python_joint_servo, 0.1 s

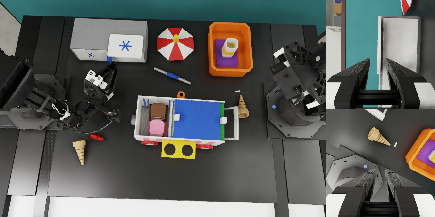R joints 1 -42 35 -1 89 -29, 0 -296 232, 0 17 -98, 86 50 9, 17. L joints -24 22 63 97 89 -85, 96 178 97, 86 -52 -1, -1 -1 -100, 25. Camera -219 13 791, 26 0 -97, 3 -100 1
right.servo_j([0.019, -0.736, 0.605, -0.010, 1.548, -0.509])
right.gripper.move(0.017)
left.servo_j([-0.422, 0.384, 1.091, 1.688, 1.551, -1.483])
left.gripper.move(0.025)

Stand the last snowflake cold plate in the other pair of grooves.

left.servo_j([-0.422, 0.395, 1.112, 1.687, 1.558, -1.495])
